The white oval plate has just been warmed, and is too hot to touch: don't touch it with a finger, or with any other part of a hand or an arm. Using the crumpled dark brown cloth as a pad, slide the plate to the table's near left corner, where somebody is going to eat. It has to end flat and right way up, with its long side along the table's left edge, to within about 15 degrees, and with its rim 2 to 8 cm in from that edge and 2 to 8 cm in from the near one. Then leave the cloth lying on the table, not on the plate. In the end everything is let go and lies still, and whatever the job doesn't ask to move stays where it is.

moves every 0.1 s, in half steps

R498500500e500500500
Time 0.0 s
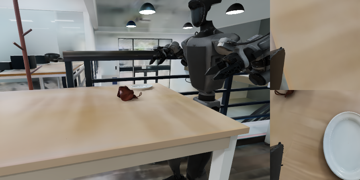C514 R531516507437557447442510581080e592512525 L561519377417554512512495599080e624519392

R494502499e498502498
R489502495496502503500e494506499
R481504493495502505500e492508497
R476506489493502505500e487510496
R469508484493502505500e483512496
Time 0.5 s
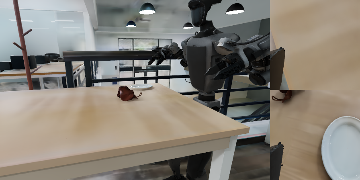C514 R527517506434554447443511582080e591514524 L561519377417554512512495599080e624519392

R465510481491504505500e481514495
R460510477489504506500e479516493
R456510472487504506500e475518492
R453512468487504506500e472518490
R450512463487506506500e470518488
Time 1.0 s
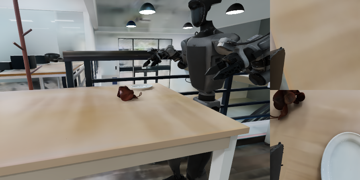C514 R518519501429546447447515583080e585517522 L561519377417554512512495599080e624519392

R448512459487506506500e468518486
R447510453484506504500e464518485
R448512447484506502500e461518483
R449512443484506502500e459516482
R450512436486506500500e459514480
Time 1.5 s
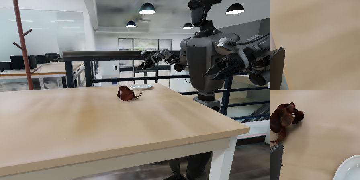C514 R505523492424539448453523585080e577521518 L561519377417554512512495599080e624519392

R452510432488506498500e454512478
R455508428489504495500e452510477
R461510427491504493500e454508474
R465510424493504493500e454506474
R471510423495504493500e456504472
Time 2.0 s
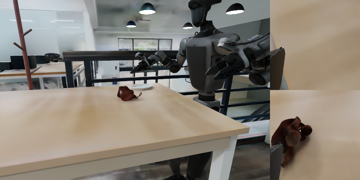C514 R495526478423540450459529587080e566523513 L561519377417554512512495599080e624519392

R475510423497504490500e456502472
R481510422501504490500e455500470
R487510423503502490500e455496470
R493510426507502489500e457494470
R498510432508502489500e459492469
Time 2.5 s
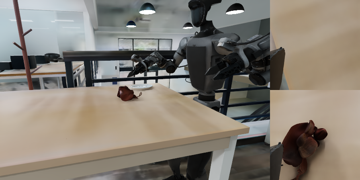C514 R491530463425549456466529590080e557523507 L561519377417554512512495599080e624519392

R501508437511502490500e461490469
R504506443513500490500e464490471
R507504449515500492500e464488471
R509504452517500493500e466486473
R510502460520502495500e470486474
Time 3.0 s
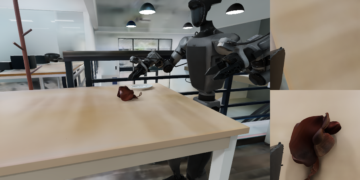C514 R492533454428560466471519594080e550521501 L561519377417554512512495599080e624519392

R511500464518500495500e472486474
R510498470518500497500e474486475
R508496475516500498500e477486477
R507492479514500500500e479486481
R507490481512500500500e483488482
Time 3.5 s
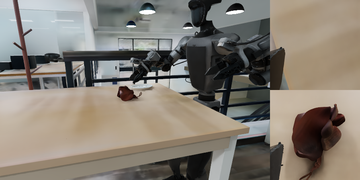C514 R493535450429567477473505596080e545518497 L561519377417554512512495599080e624519392

R506488483510500503500e486490484
R504486483507498503500e488490488
R500486486e491492491
R498484486e493494493
R496482488
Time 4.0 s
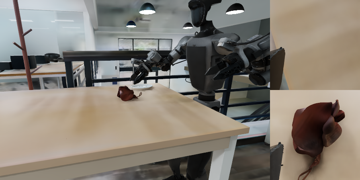C514 R494536449430569481474500597080e544518496 L561519377417554512512495599080e624519392

R498482488
R498482486
R499486490
R499490492
R499494496
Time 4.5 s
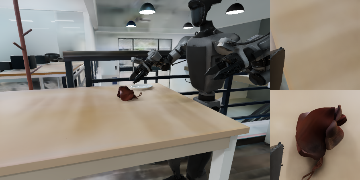C514 R494534448429567479473501596080e544517495 L561519377417554512512495599080e624519392

R500496498
hold
hold
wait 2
R492508497502504498500 L501498494
R481514495501508496500 L504498487
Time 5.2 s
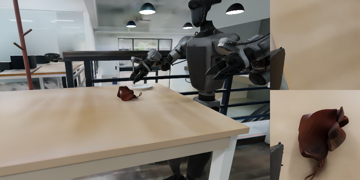C514 R494534447429567479473502596080e543517494 L561519376417554512511495599080e624519392

R473522496503512495500 L506496483
R473528498503512495500 L507494481
R473528498503512495500 L507494481e520476497
R473526498504512497500 L507494481e524474497
R473524496504512497500 L504492485
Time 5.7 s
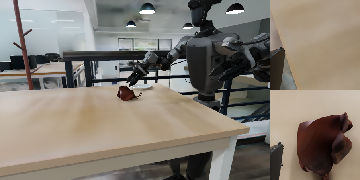C514 R488538445430570485481502598080e542516489 L562519373417555512511495599080e627515391

R480518499504510497500 L500490486
R484522502504506497500 L504492483
R488526502 L507492481
R490526499502502500500 L509492479e516476496
R490524499 L509492479e518474495
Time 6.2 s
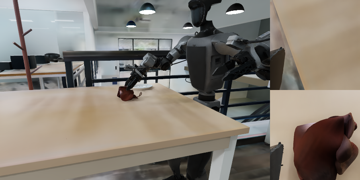C514 R485543444431572488485502599080e541516487 L564518369417555512511495599080e628513391

R490520499502504502500 L505490481
R492518501 L501488482
R492516501 L504490483
R494512501 L505492489
R496512501 L505494489
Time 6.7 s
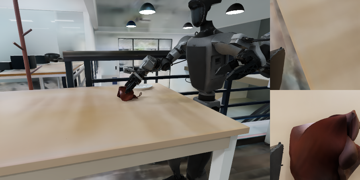C514 R484547444431572490487501599080e541516486 L564517366417554512511494599080e629510390

R496512499 L504494487e510480499
R496512501 L504492485e512478498
R496512503 L502490488
R498512500 L501490490
R498512500 L503492490
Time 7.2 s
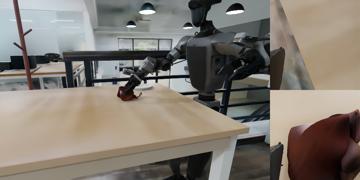C514 R483549444431571490487502599080e541516485 L565517364417554512511495599080e630508389

R500512502 L505492491
R499512504 L505492489
R500512502 L505492489
R500514502 L505492489e508482499
R500514502 L505492489e510480499
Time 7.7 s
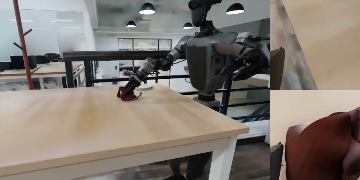C514 R483550443430571490487502599080e542516485 L566517362418555512511494599080e631506389

R501514504 L501490490
R501514504 L499488490
R500514502 L501492492
R500512502 L503492493
R501510504502500500495 L501494496
